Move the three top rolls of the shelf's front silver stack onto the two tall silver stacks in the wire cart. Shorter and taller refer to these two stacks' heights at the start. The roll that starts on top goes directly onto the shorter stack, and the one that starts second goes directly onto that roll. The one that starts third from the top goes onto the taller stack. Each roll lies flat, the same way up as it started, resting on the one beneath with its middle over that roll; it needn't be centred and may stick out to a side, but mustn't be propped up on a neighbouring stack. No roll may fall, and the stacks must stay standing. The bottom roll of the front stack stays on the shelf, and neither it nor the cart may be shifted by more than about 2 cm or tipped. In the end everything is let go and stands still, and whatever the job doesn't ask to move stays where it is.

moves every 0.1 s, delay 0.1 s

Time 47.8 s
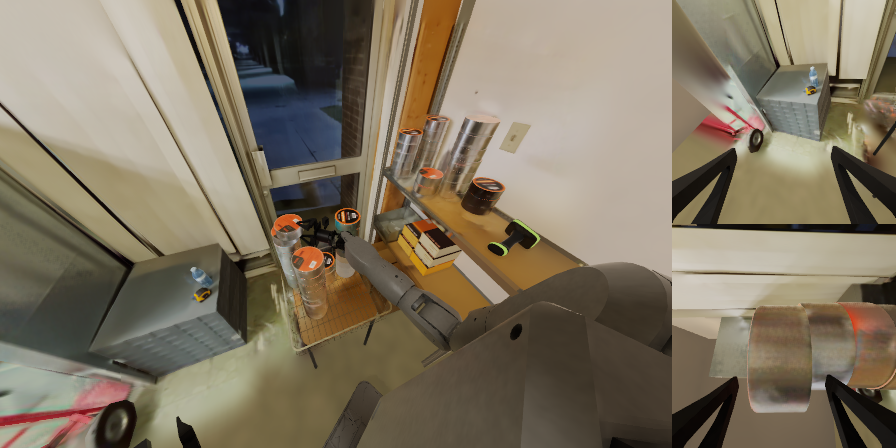C544 R460658400405500532500600500085e575655294 L410648242428538558569529566089e523649133 E449543

R530491489
R530482488e533499491
R530465489e534498492
R532455492501501500500
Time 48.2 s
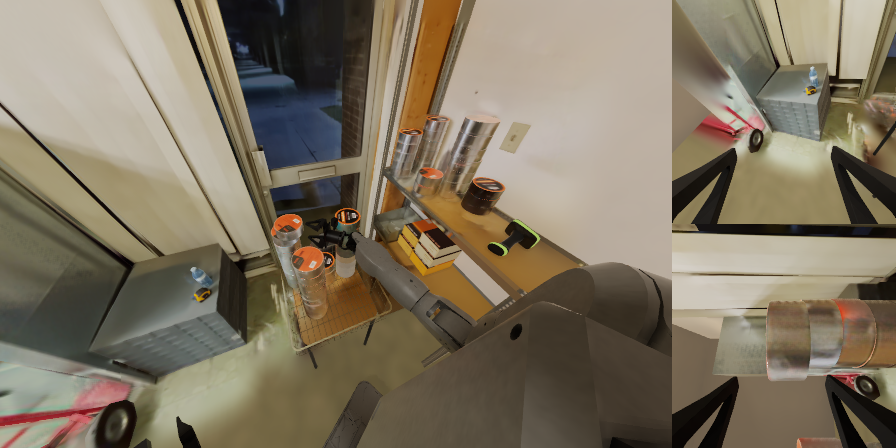C544 R471654396405501532500600499085e584656290 L410648242428538558569529566089e523649133 E449543

R536446496501504500500
R535443497501506500500
R537445503500510499505
R540448509499514498505
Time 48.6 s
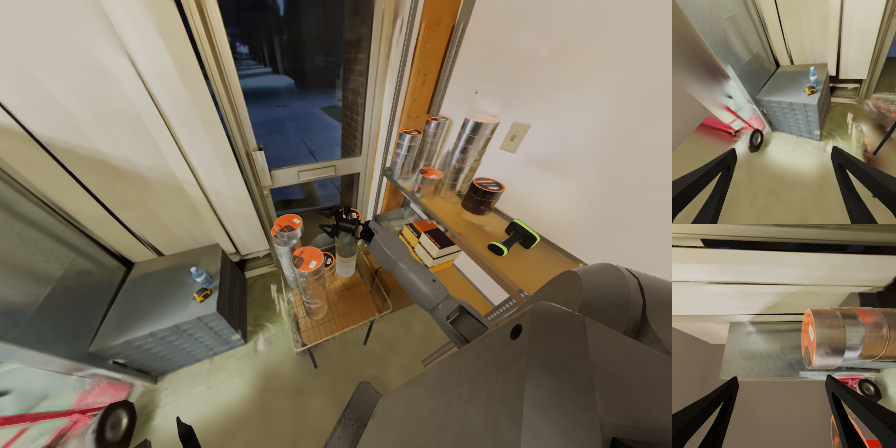C544 R485634397408502539502600499086e594655287 L410648242428538558569529566089e523649133 E449543

R542453516499518498500
R542458520499520498500
R542468523498521498500e486505494
R541474524498522498500e482505496
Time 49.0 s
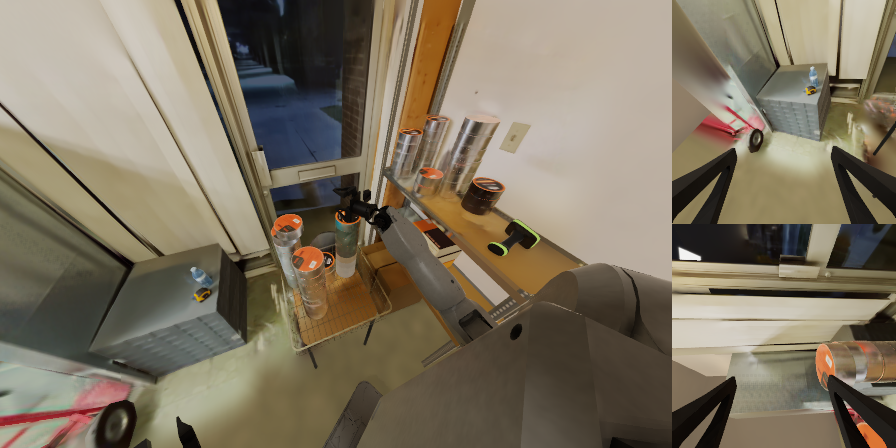C544 R503617405421508561507600496089e596655286 L410648242428538558569529566089e523649133 E449543

R539478525497522499500
R537479525497522499500
R539482526497522499500
R541484528498522499500
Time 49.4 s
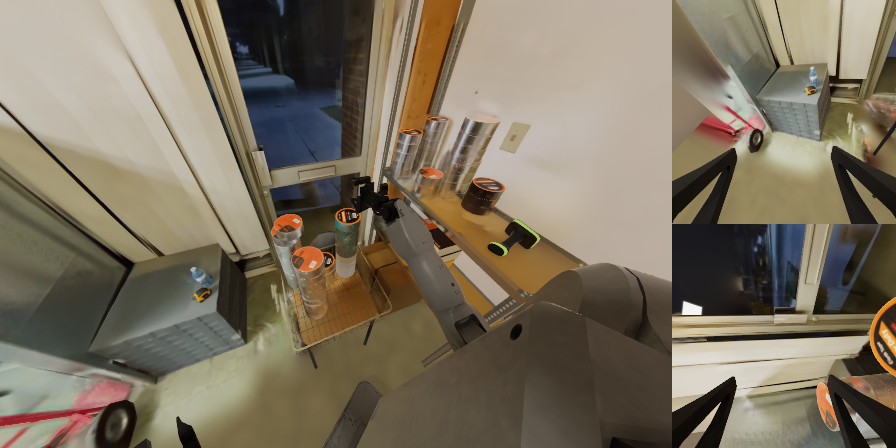C544 R520611416445514582508599488089e590656285 L410648242428538558569529566089e523649133 E449543

R539488527497522499500
R539491527496522499500
R540493527496522500500
R541495528496522500500
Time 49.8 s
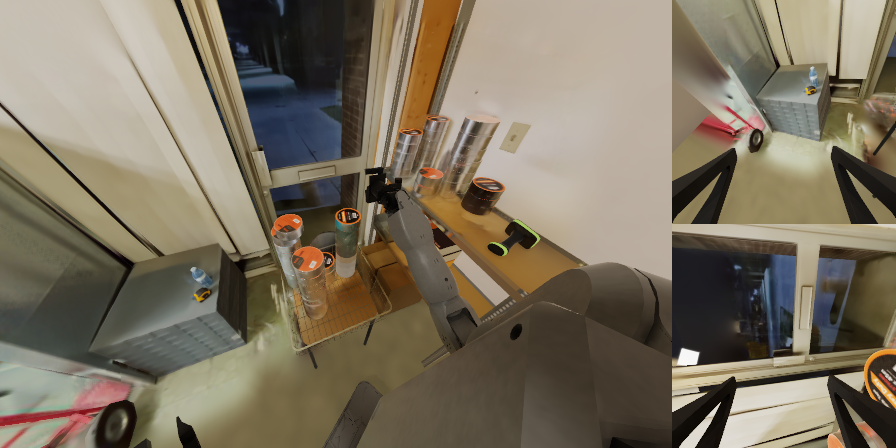C544 R536608426474520594506598481089e585655291 L410648242428538558569529566089e523649133 E449543

R542498528496522500500
R542499529496522501500
R543501528496522501500
R543503528496522501500e488490528
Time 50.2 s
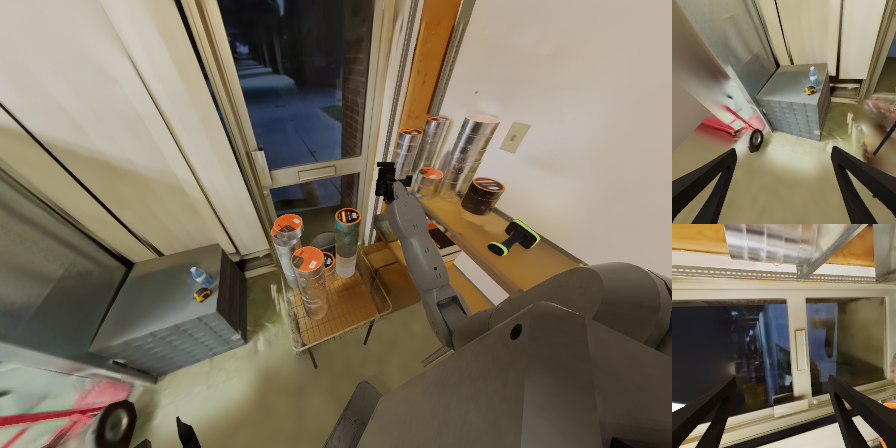C544 R554608437505526596499596474089e580653299 L410648242428538558569529566089e523649133 E449543

R544506527495522502500
R546508528495523502500
R548509528496523503500
R547511528496522503500e466484529
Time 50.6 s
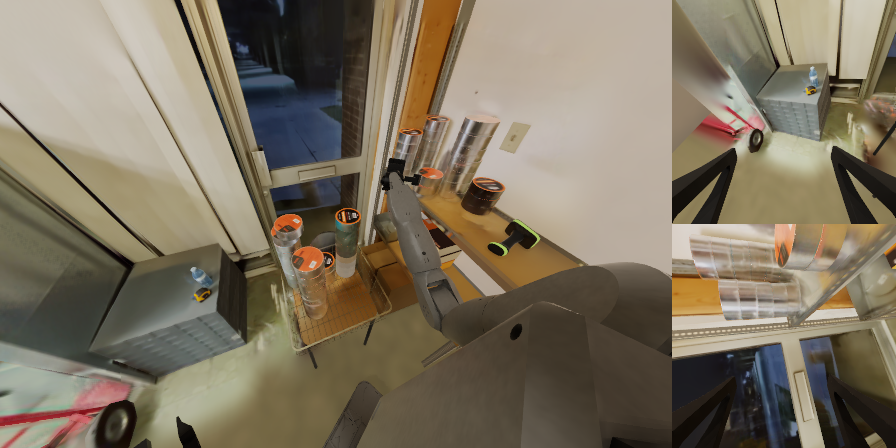C544 R572612447534533588488594469089e574649309 L410648242428538558569529566089e523649133 E449543

R550517526495522504500e459482529
R551521527495523505500e458477532
R543528525495520505500
R539527522496516504500
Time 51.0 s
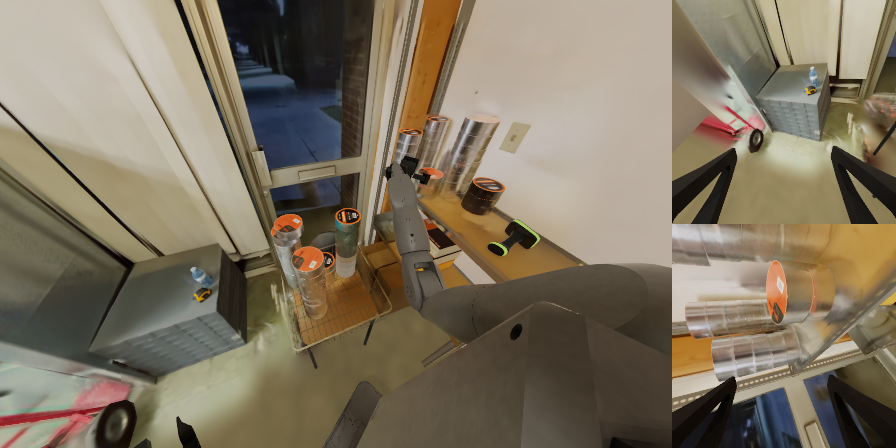C544 R593618457557540571475592469089e564642320 L410648242428538558569529566089e523649133 E449543

R533520516498511503500e474480521
R530513511500509502500e470482517
R516510508500505502500e470484513
R499510508499501502500
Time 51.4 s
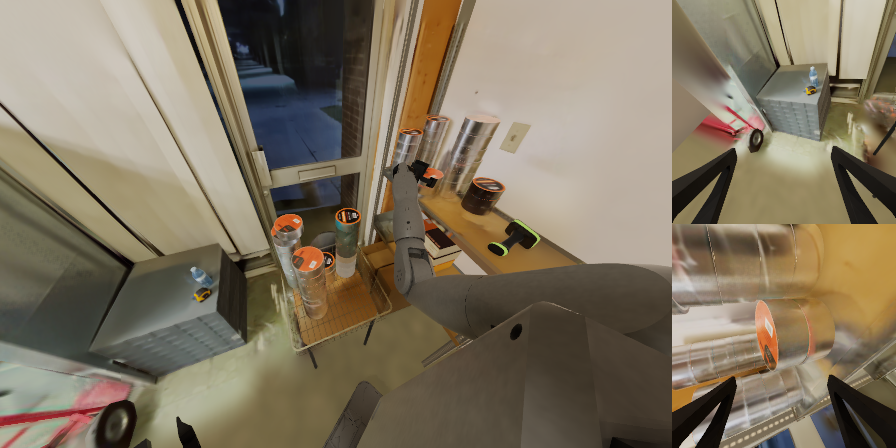C544 R609625462568543560468590472089e557636328 L410648242428538558569529566089e523649133 E449543

R497508503
R500504501e492498501
Re493498500
hold
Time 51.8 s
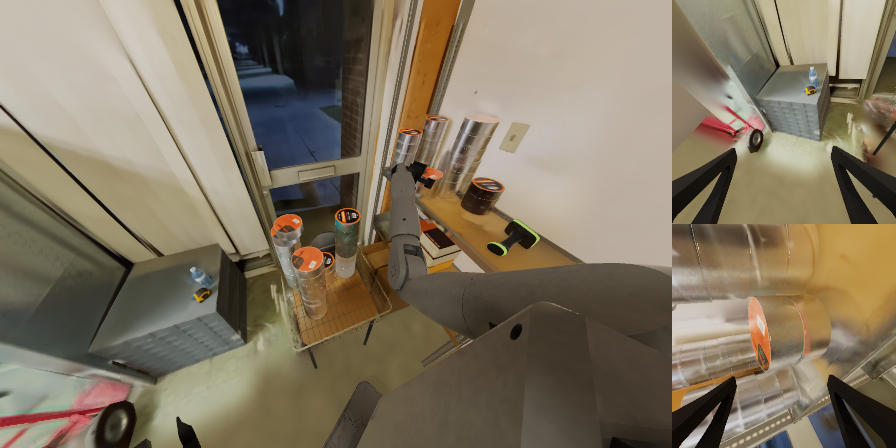C544 R609628463567545559467589470089e552633329 L410648242428538558569529566089e523649133 E449543

R496498501
R497499501
hold
hold
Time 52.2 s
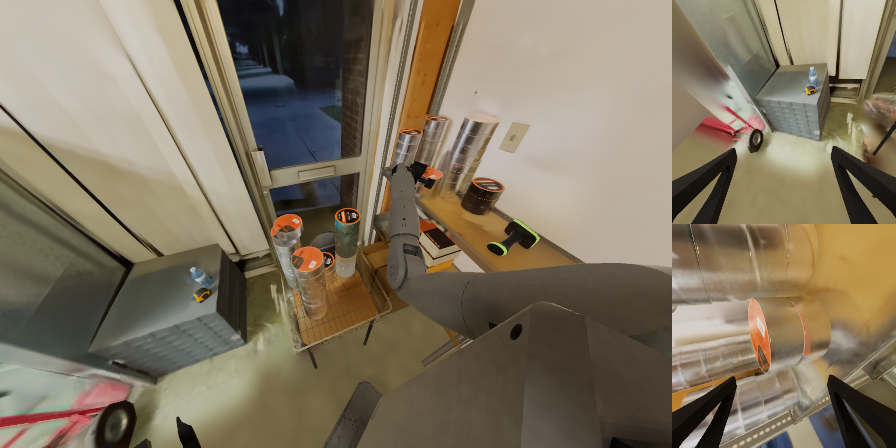C544 R609628464567545559466589470089e551633329 L410648242428538558569529566089e523649133 E449543

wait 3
R509508507
R518516514500500501500
R523523518e501484517
R527519519499501501500e502481520
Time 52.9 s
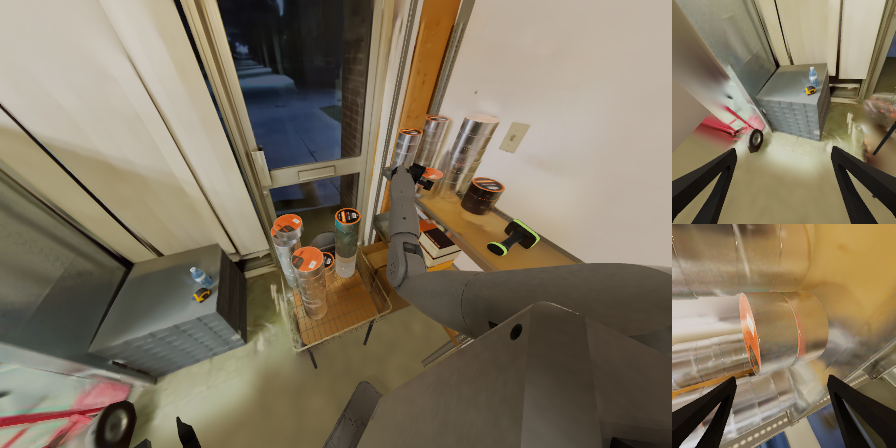C544 R611634467566545560466589470089e552631331 L410648242428538558569529566089e523649133 E449543

R519511517
R513506516
R510512508
R505519502
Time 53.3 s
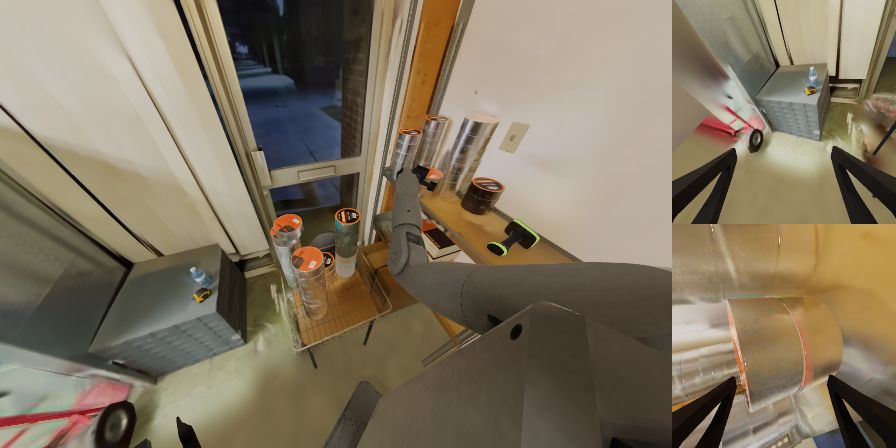C544 R617638473567545559466589470089e553626337 L410648242428538558569529566089e523649133 E449543

R502519500
R500518500e494498501
R500516499e494498501
R498515497498500503500
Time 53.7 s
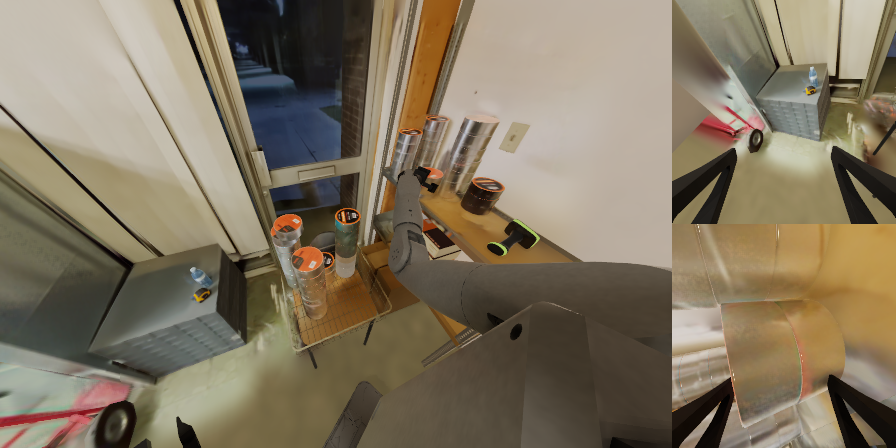C544 R621640475568542560468591473090e554625338 L410648242428538558569529566089e523649133 E449543

R496513497497500503500
R496513497497500503500
R497513497497500503500
R497513497498500503500
R497512497498500502500
R497511498498500502500
R495511496501500499500
R493510494503500496500
R490510491506500492492
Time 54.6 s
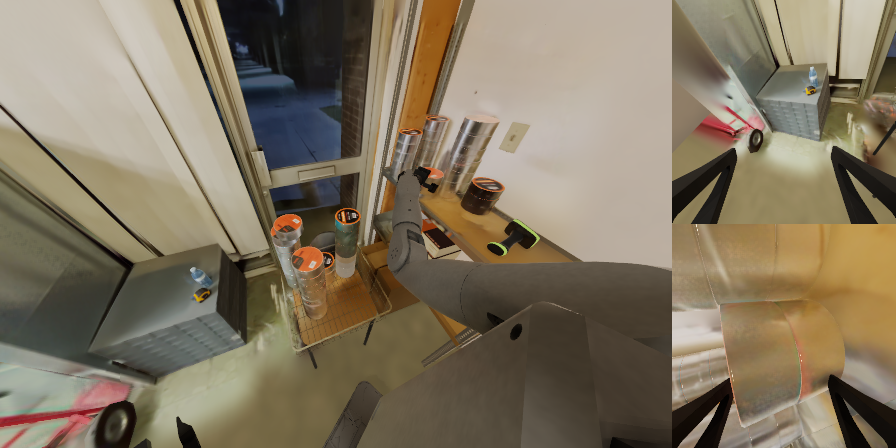C544 R621640474569540560469592474091e553625338 L410648242428538558569529566089e523649133 E449543

R488509491508500490492
R487508492509499490489
R487508492508499490493
R489504493508499490490e486506489
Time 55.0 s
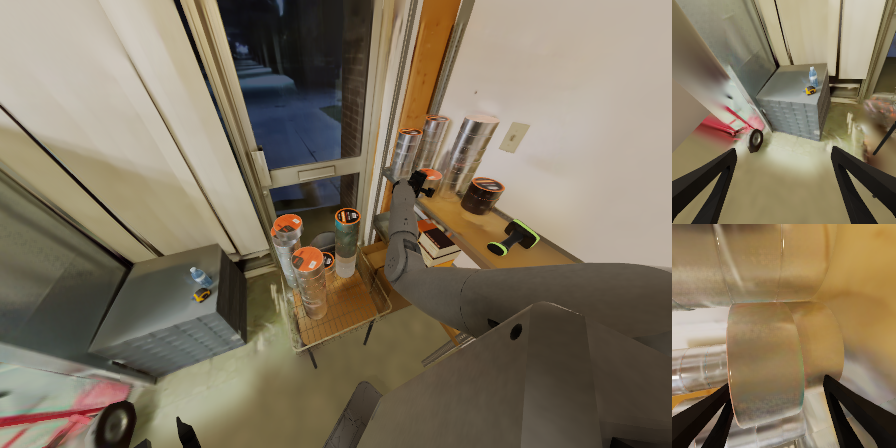C544 R618640472574521564484598487079e550630332 L410648242428538558569529566089e523649133 E449543

R490501494508500490493e486504491
R491494497507500492494
R493486500506499493500
R498486502505499494500
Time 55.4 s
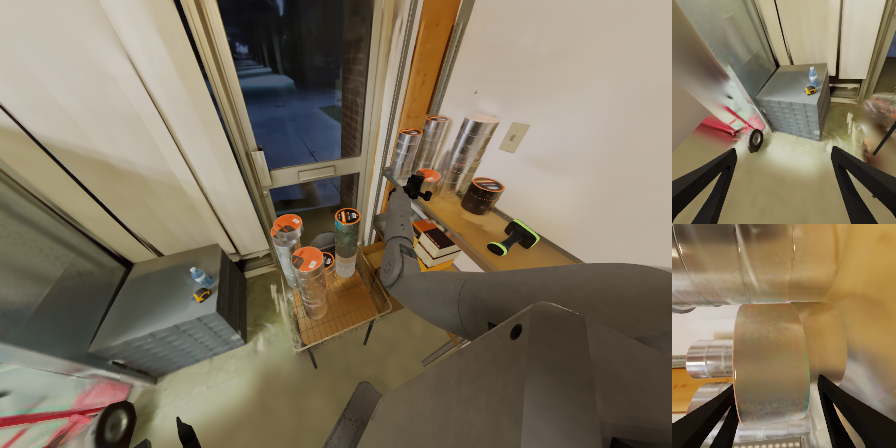C544 R616639470576506565495600496070e547632329 L410648242428538558569529566089e523649133 E449543

R501486503505500494500
R502486503504500495500e497495504
R502486502503500497500e496496504
R501488501503500498500
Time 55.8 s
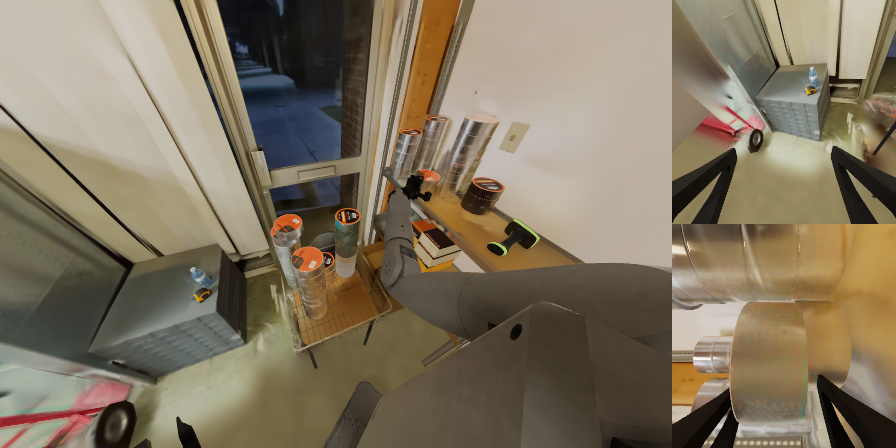C544 R616639470575501566500600499069e547632329 L410648242428538558569529566089e523649133 E449543

R500488501503500498500
R500487501503500497500
R500487502503500497500
R501489501502500498500
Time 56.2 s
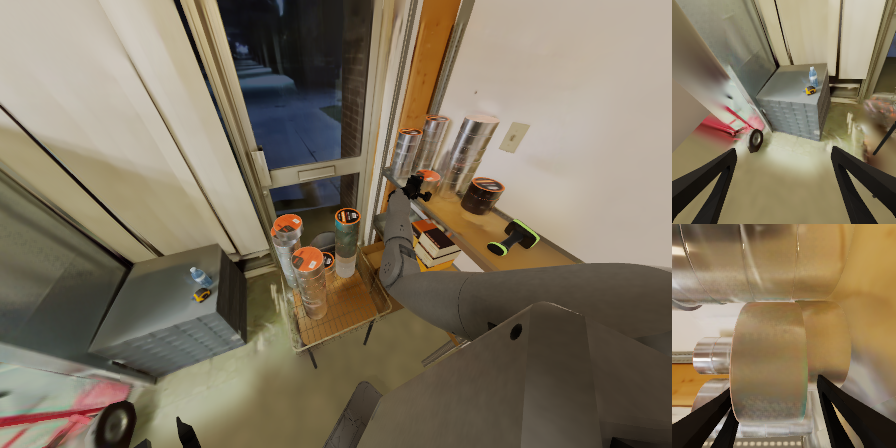C544 R616638470575501566499600499069e547631330 L410648242428538558569529566089e523649133 E449543

R502491501
R502493501
R502495501
R501496500
R500497500
hold
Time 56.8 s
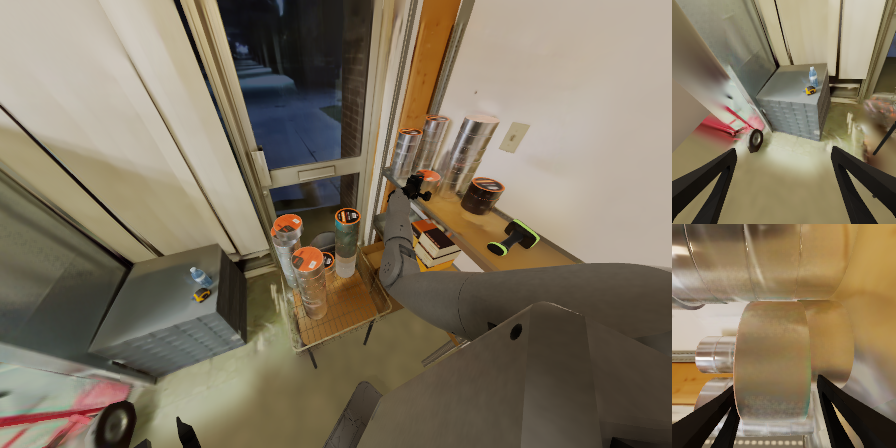C544 R616638470575500566500600500069e546632329 L410648242428538558569529566089e523649133 E449543

hold
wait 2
R498498495
R496496490
R497496492500500499494
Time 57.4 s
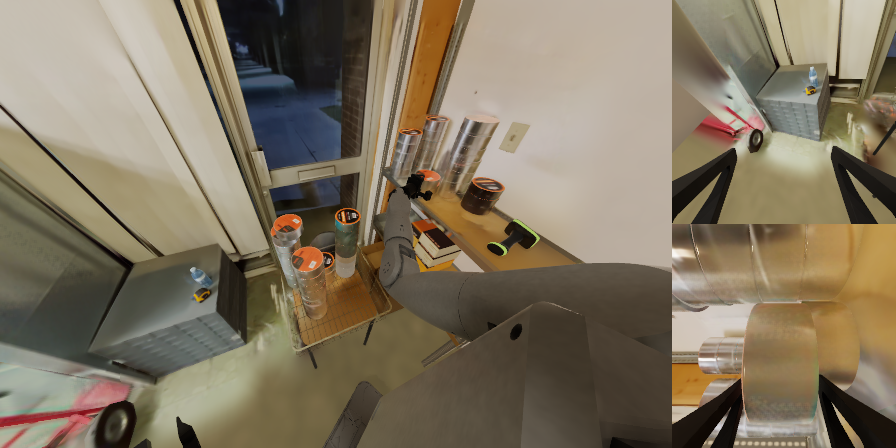C544 R616635469575500566500600501069e546632329 L410648242428538558569529566089e523649133 E449543

R496503496500500499494
R498502499
hold
R500502499
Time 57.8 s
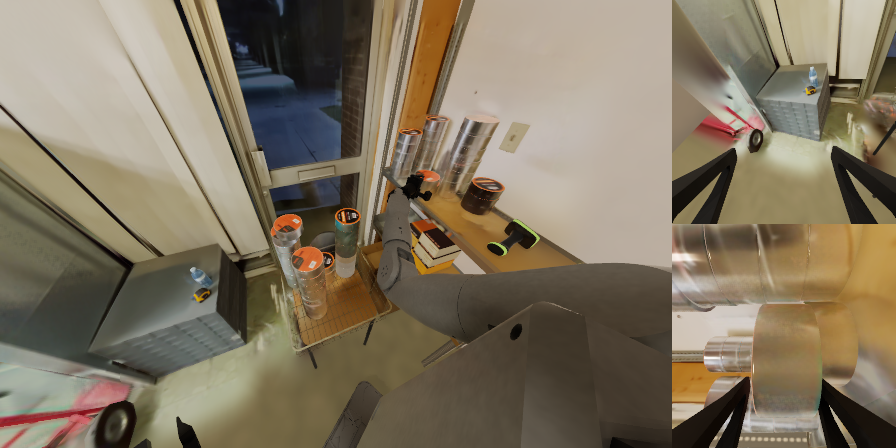C544 R615635468575499566500600501062e545633327 L410648242428538558569529566089e523649133 E449543

hold
R500501500499500500460
R500501500499500500460
R500499500500500500460
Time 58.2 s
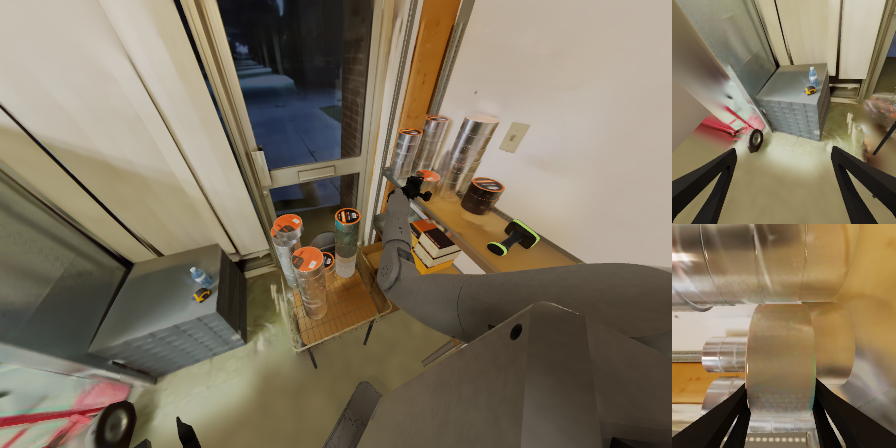C544 R615636468575500566500600500052e545633327 L410648242428538558569529566089e523649133 E449543

R499500500500500500460
R499500500500500500460
R494493497500497500490
R489486494500495500490
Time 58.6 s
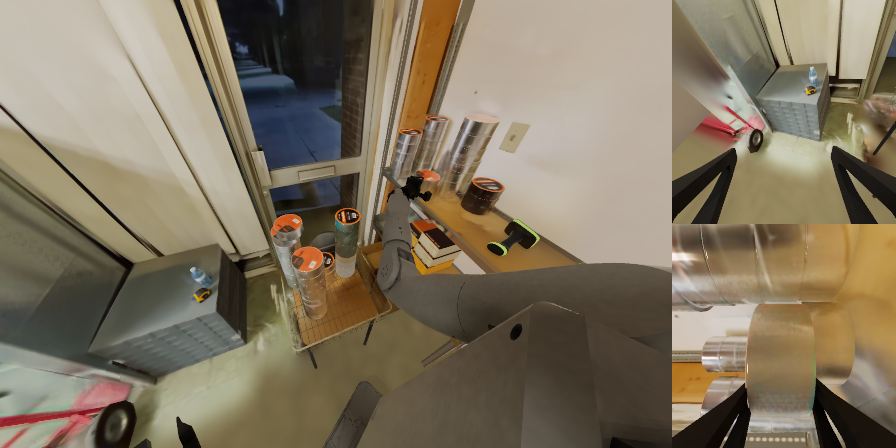C544 R615636468575500566499600500052e544634326 L410648242428538558569529566089e523649133 E449543

R484480488501490499490
R480480484502487498490
R480479477502483497490
R479484472501481498490
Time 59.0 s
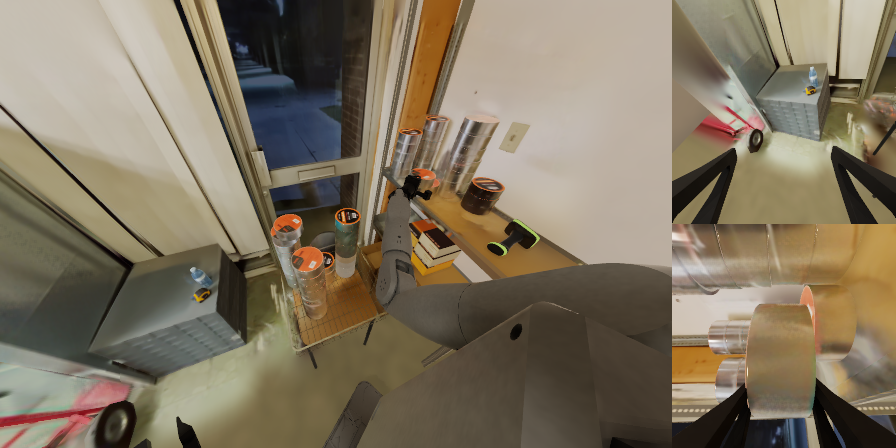C544 R606632463564503577498600499052e543640317 L410648242428538558569529566089e523649133 E449543

R480482467502478498490e506527454
R480481465503477498490
R478484464503476499490
R477484465502476499490
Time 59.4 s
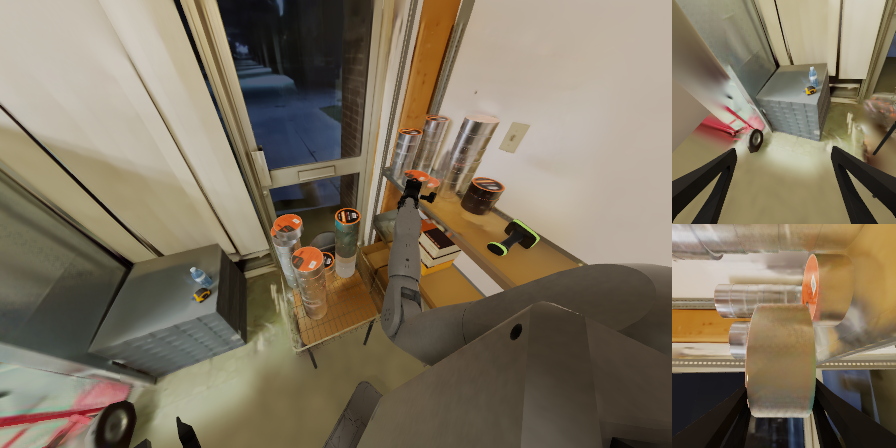C544 R597629452536502593499600498052e546650300 L410648242428538558569529566089e523649133 E449543

R477486464502477499490
R478486464503477499490
R476486464503476499490e534515465
R475488465502476499490e538513468
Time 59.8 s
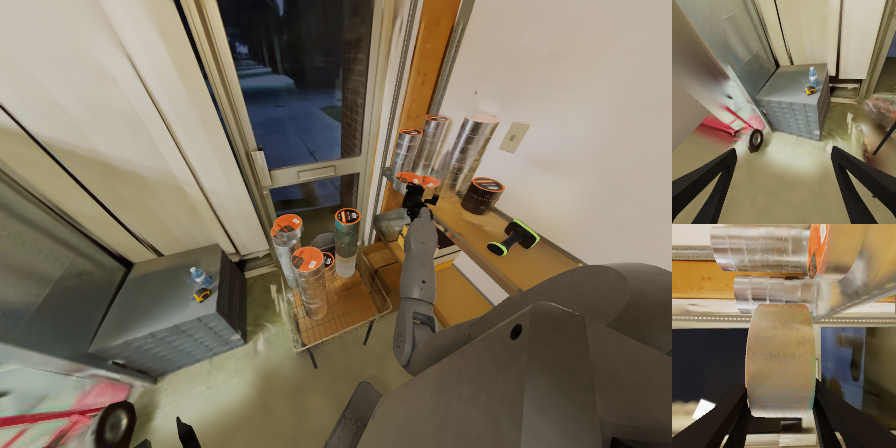C544 R588627440507502600499600498052e552656287 L410648242428538558569529566089e523649133 E449543

R474488464502475499490
R474487463503475499490
R472489464503476499490
R469489464503476500490e538504478
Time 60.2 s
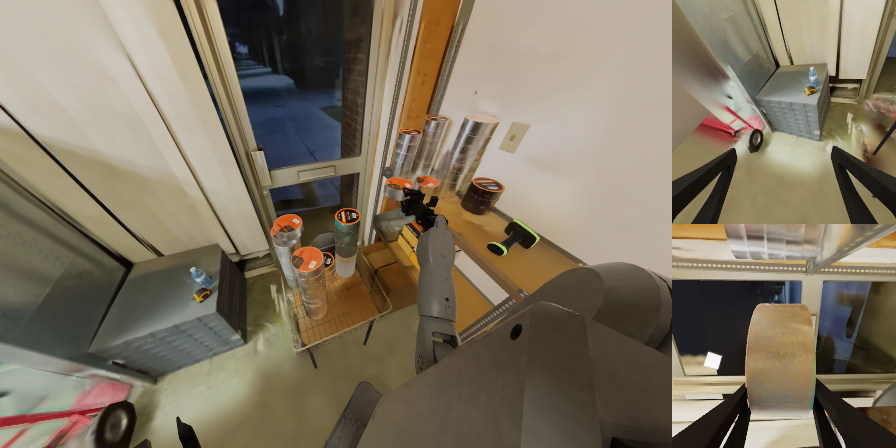C544 R575625425469503595501600497052e566660274 L410648242428538558569529566089e523649133 E449543

R465490463502476500490e546502478
R463491461502475500490
R464492459502475500490
R461492460502476501490e555494485
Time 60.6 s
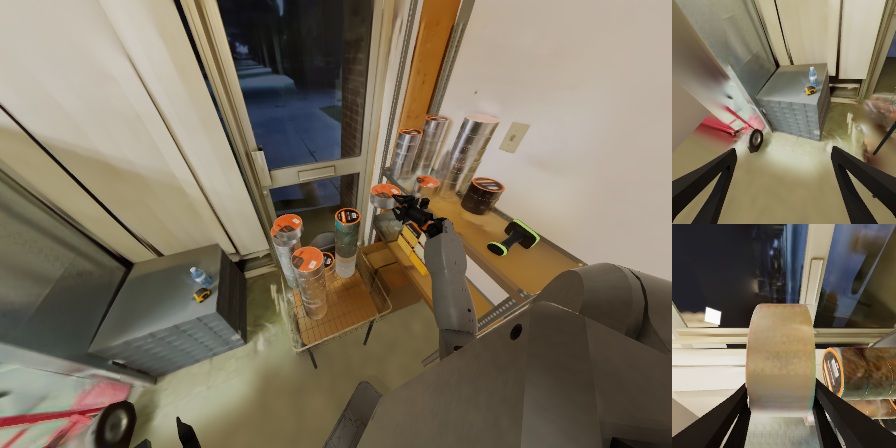C544 R560625410439503579501600497052e581660266 L410648242428538558569529566089e523649133 E449543

R452492457503475501490e562491486
R446492451503473500490e564488489
R443496446502473500490e556487491
R444498448502475501490
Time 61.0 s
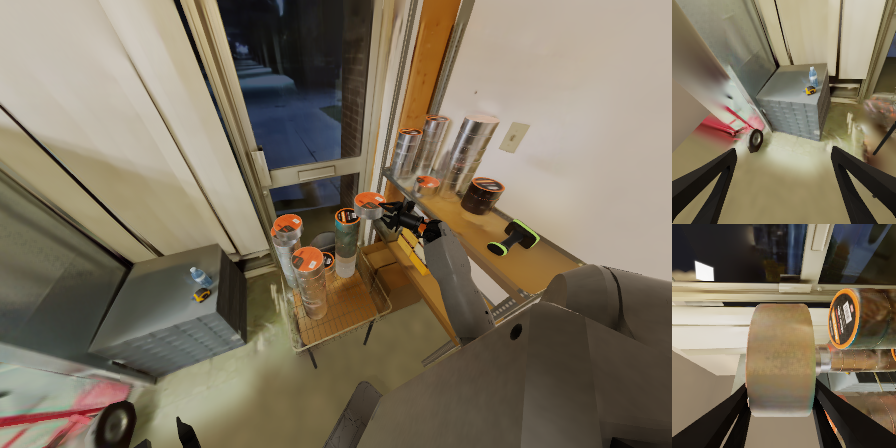C544 R542626395417502556502600498052e596658262 L410648242428538558569529566089e523649133 E449543

R446498452502479501490
R446495456502483503490e524492502
R445497457502486503490e525491503
R447502458502487501490
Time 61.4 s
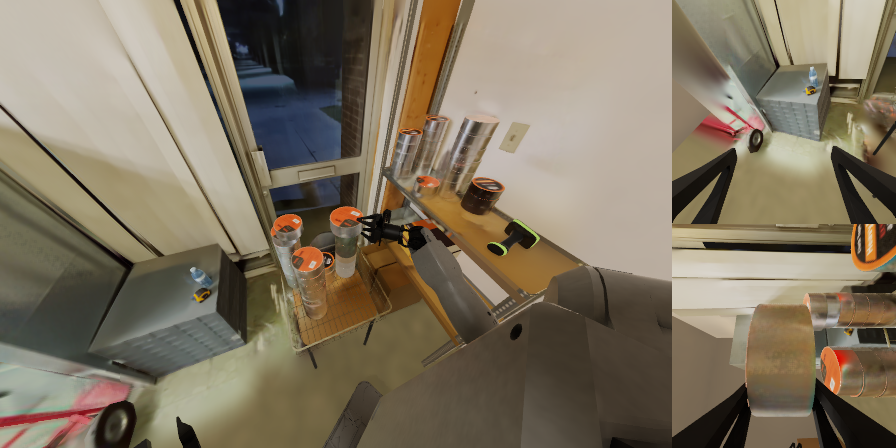C544 R519629375405502531502600499052e606655260 L410648242428538558569529566089e523649133 E449543

R455506467501492500490
R455500472501494504490e504498505
R462498479501496505490e512496511
R471501486502497502490
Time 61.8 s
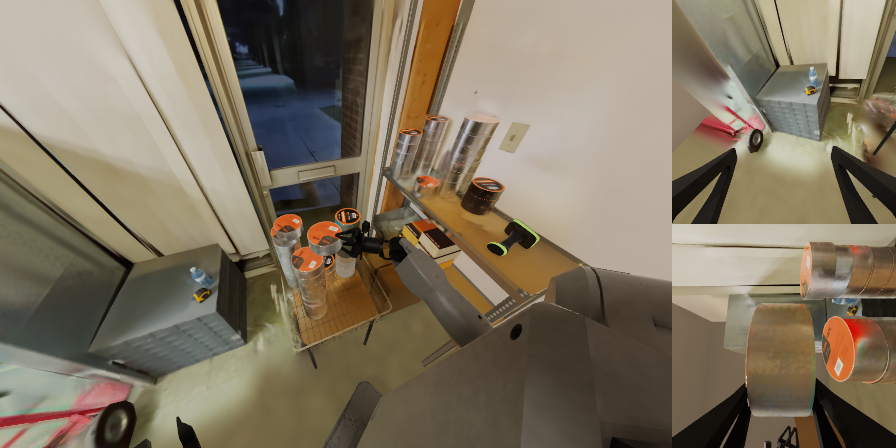C544 R500634361402502520502600498052e608654260 L410648242428538558569529566089e523649133 E449543

R484501499
R486498500500500503490e506497513
R491493499500500504490e509496512
R498493501
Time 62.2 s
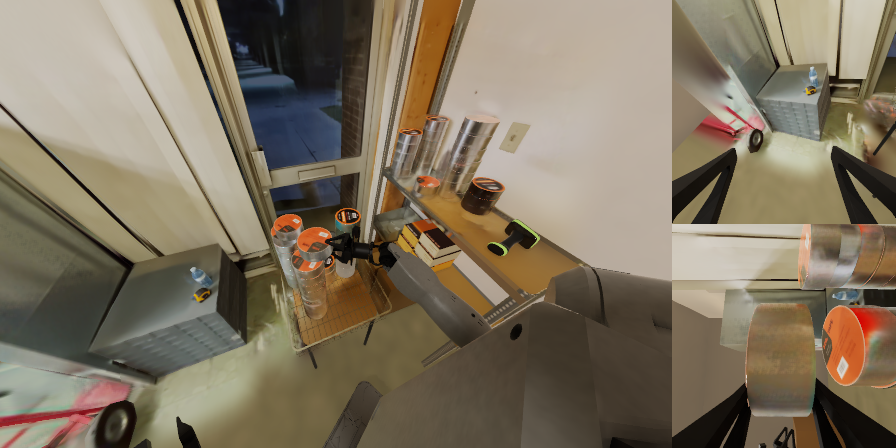C544 R492638359402503519503600499052e611653263 L410648242428538558569529566089e523649133 E449543

R503491505
R500491501501500503490
R499491500501499503490
R499491500500499503490
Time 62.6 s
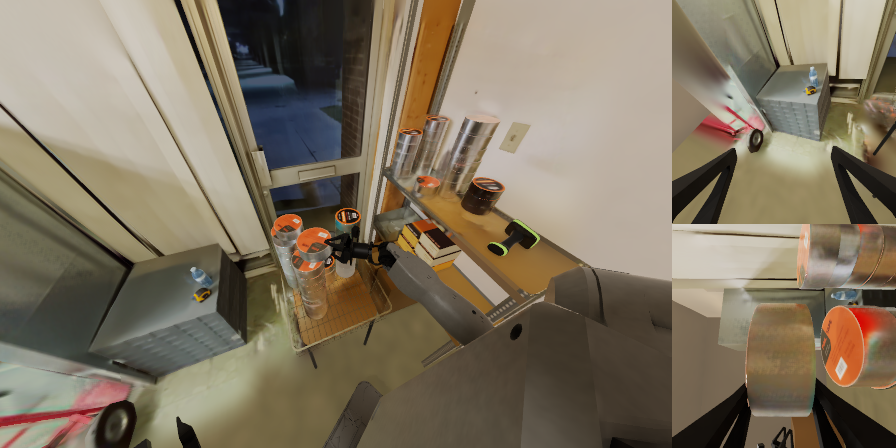C544 R493638359402504519504600500052e613652265 L410648242428538558569529566089e523649133 E449543

R500493500
R500495500
R500497500
R500497500
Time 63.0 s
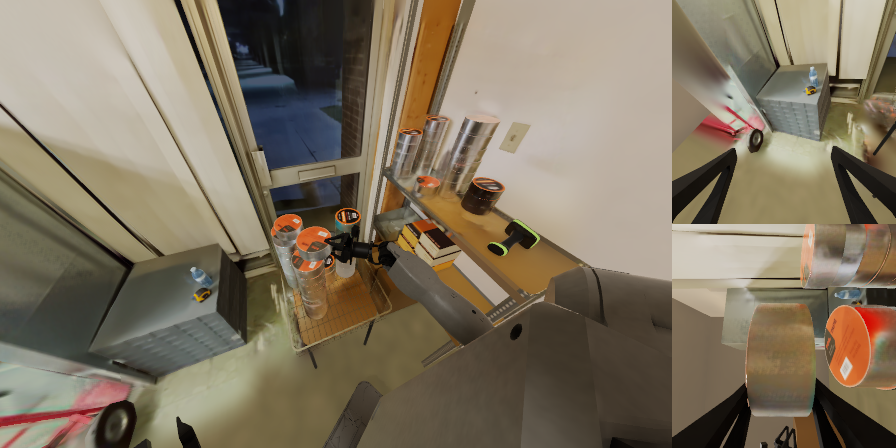C544 R493637359402502519502600499052e613652265 L410648242428538558569529566089e523649133 E449543

R499498500
hold
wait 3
R499505498
R497510497
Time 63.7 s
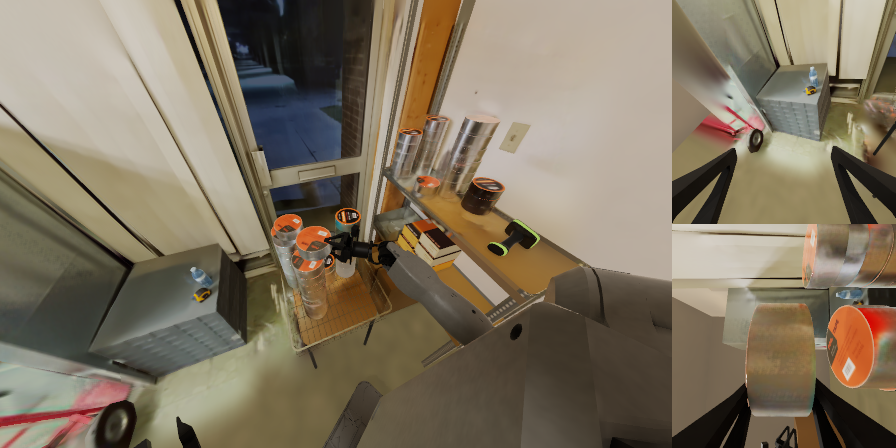C544 R492636359402501519501600500052e613652265 L410648242428538558569529566089e523649133 E449543

R496520497e509496502
R497529498e512495504
R498534497
R500533500
